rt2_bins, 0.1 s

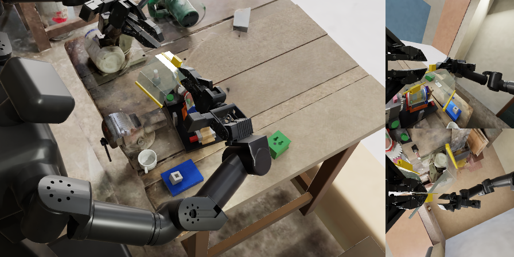R 476 67 299, -11 99 4, 40 0 91, 4. L 447 169 347, 40 -86 -30, -50 7 -86, 18. Camera 103 -640 1211, 27 47 -84, 87 -49 0

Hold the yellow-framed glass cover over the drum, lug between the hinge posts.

0 128 128 128 128 128 128 255 129 126 129 137 139 129 193
